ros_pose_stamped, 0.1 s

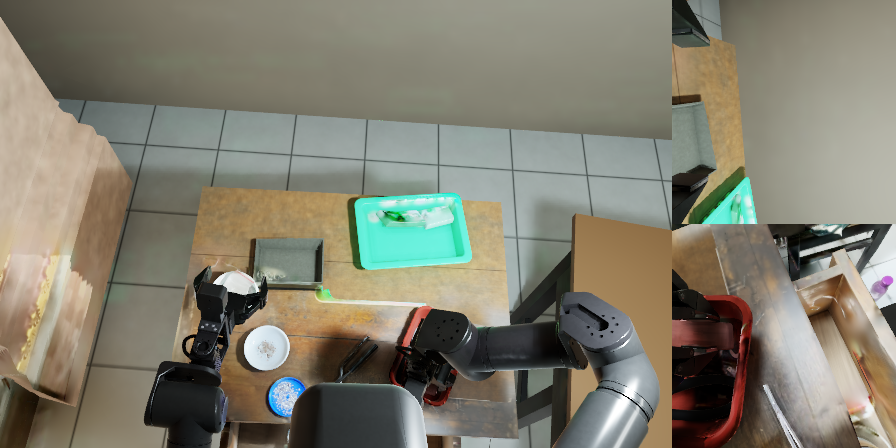R 295 -190 29, -10 -23 -97, 38 89 -25, 23. L 462 233 197, 95 -13 -29, -14 -99 0, 107. Camera 26 25 1342, 43 1 -90, 6 -100 1
right_pose: {position: {x: 0.2952, y: -0.1903, z: 0.0295}, orientation: {x: -0.201, y: -0.971, z: 0.124, w: 0.026}}
right_gripper: {position: 0.0227}
left_pose: {position: {x: 0.4625, y: 0.2331, z: 0.1968}, orientation: {x: 0.801, y: -0.057, z: 0.595, w: 0.041}}
left_gripper: {position: 0.1074}

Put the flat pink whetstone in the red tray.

right_pose: {position: {x: 0.2938, y: -0.1926, z: 0.0217}, orientation: {x: -0.200, y: -0.971, z: 0.125, w: 0.027}}
right_gripper: {position: 0.0000}
